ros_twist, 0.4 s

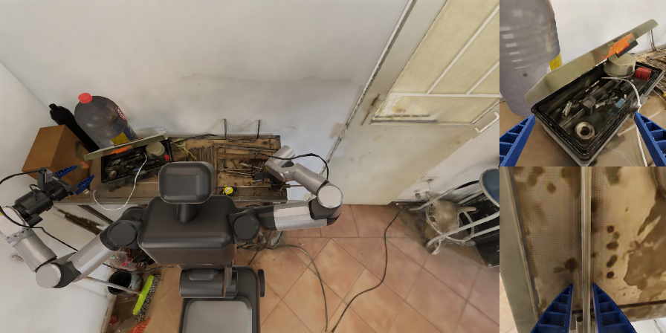R 268 -350 20, 12 -2 -99, 99 -1 12, 19. L 245 516 215, 85 -46 -24, -47 -88 0, 102. Camera -267 -208 1029, 55 -1 -84, -2 -100 0

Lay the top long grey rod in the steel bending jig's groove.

right_twist: {linear: {x: -0.018, y: -0.008, z: 0.146}, angular: {x: 0.18, y: -0.16, z: 0.03}}
right_gripper: {position: 0.060}
left_twist: {linear: {x: 0.000, y: 0.000, z: 0.000}, angular: {x: 0.00, y: 0.00, z: 0.00}}
left_gripper: {position: 0.102}
